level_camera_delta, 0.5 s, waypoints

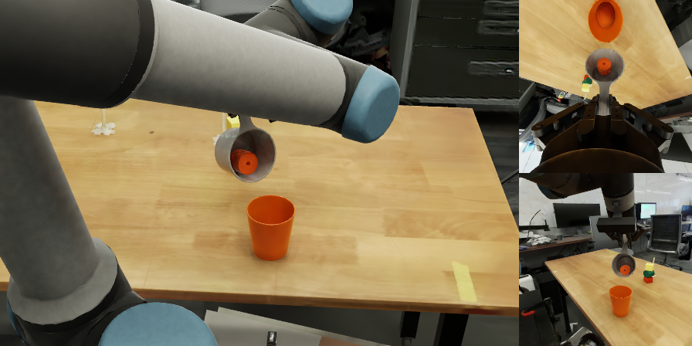R -25 527 929, -35 78 51, -83 -1 -55, 18. Camera 757, 0 58 82, 100 0 0

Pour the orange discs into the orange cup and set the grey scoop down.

R522510467532501520482
